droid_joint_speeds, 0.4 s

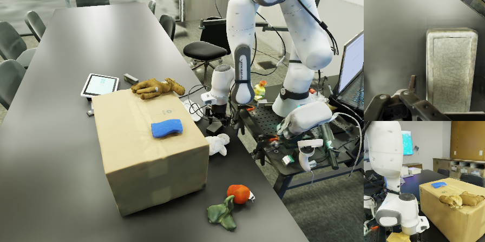R joints -19 33 7 -156 5 189 -55, 337 -87 20, 0 0 -100, -59 81 0, 76. Camera 735 798 845, -17 -75 -64, -97 23 0

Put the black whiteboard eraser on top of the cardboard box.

[0.00, 0.00, 0.00, 0.00, 0.00, 0.00, 0.00, 0.19]
